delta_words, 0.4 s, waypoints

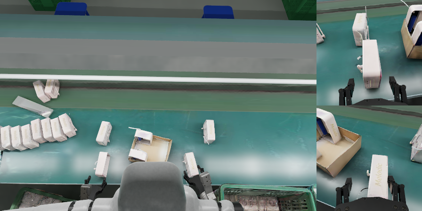R 195 1133 177, -32 46 83, 93 0 36, 71. L -293 1155 137, 9 44 89, 99 0 -11, 71. Camera 1258, 2 90 44, 100 -2 0

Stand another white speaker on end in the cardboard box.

R right 23 down 9 near 48 tipnear 8 cw 10 tipright 2 open 1 L right 0 tipaway 0 open 1
